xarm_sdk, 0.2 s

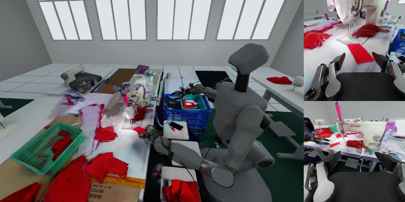R 420 -333 165, 92 27 -28, 27 -96 -1, 100. L 660 39 36, 55 -72 -42, -79 -61 0, 81. Camera 491 794 815, 10 -84 -53, -99 -11 -1
right.set_servo_cartesian([420.5, -333.1, 165.0, -178.1, -73.9, 14.1])
right.set_gripper_position(850)
left.set_servo_cartesian([660.2, 39.0, 35.5, -179.8, -64.9, -52.5])
left.set_gripper_position(685)

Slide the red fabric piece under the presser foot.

left.set_servo_cartesian([662.9, 33.9, 33.3, -179.8, -64.9, -52.9])
left.set_gripper_position(676)
